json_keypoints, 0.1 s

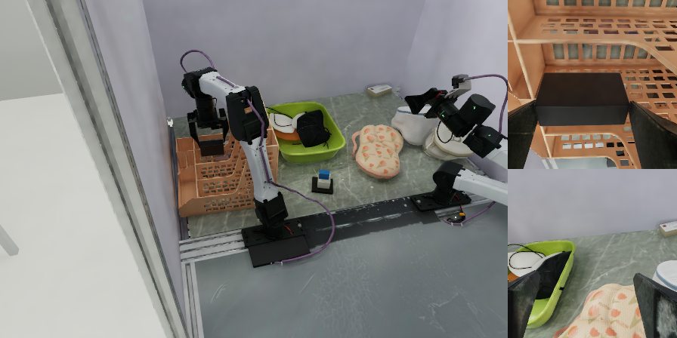R 210 -252 301, 98 10 19, 15 -96 -23, 90. L 348 443 145, 16 -5 -99, -3 -100 5, 85. Camera -667 522 923, 72 -17 -67, -23 -97 -1
{"right": {"points": [93.2, -264.5, 277.6, 202.2, -199.4, 313.3, 218.3, -304.9, 288.7]}, "left": {"points": [328.6, 449.1, 263.5, 346.6, 390.7, 147.7, 350.0, 495.3, 142.8]}}

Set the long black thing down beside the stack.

{"right": {"points": [93.2, -264.5, 277.5, 202.2, -199.1, 313.2, 218.4, -305.1, 288.4]}, "left": {"points": [326.9, 445.0, 270.7, 344.6, 407.4, 153.6, 346.2, 471.8, 150.9]}}
